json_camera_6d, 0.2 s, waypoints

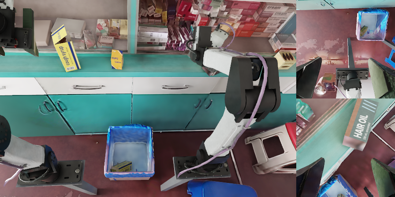R 267 -178 837, 53 -24 81, 73 61 -30, 87. L -359 -133 501, -9 5 100, 100 1 9, 87. Camera 1611, 9 -52 -85
{"right": {"position": [0.267, -0.178, 0.837], "rotation": [0.427, -0.755, -0.498, 0.731, 0.612, -0.301], "gripper": 0.087}, "left": {"position": [-0.359, -0.133, 0.501], "rotation": [0.009, -0.999, 0.046, 0.996, 0.013, 0.088], "gripper": 0.087}}

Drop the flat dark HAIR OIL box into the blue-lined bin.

{"right": {"position": [0.322, -0.187, 0.878], "rotation": [0.491, -0.693, -0.528, 0.580, 0.713, -0.394], "gripper": 0.087}, "left": {"position": [-0.359, -0.132, 0.501], "rotation": [0.009, -0.999, 0.046, 0.996, 0.013, 0.088], "gripper": 0.087}}
